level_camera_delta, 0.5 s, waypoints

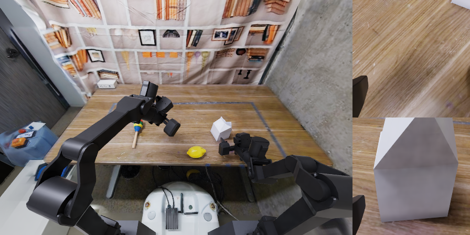R 276 572 407, -19 34 92, 98 1 20, 86. L -33 451 413, 49 76 42, 67 -2 -74, 86. Camera 641, 0 72 70, 100 1 0

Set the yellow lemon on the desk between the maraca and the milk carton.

R503486481494501498501 L500500500500500500499
